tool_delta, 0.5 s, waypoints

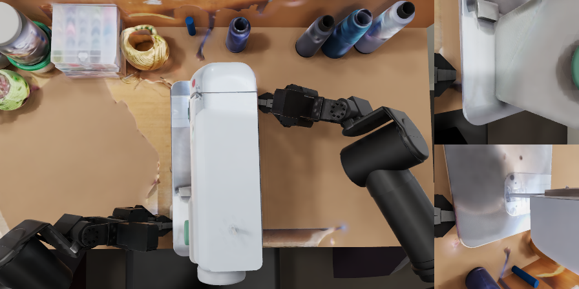R 131 797 142, -64 74 22, 15 -16 98, 0. L -80 816 -126, 67 74 -5, -3 -4 -100, 0. Camera 854, 4 100 6, 100 -4 0

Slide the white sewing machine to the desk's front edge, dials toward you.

R529502504500507494500 L559523514499511500500
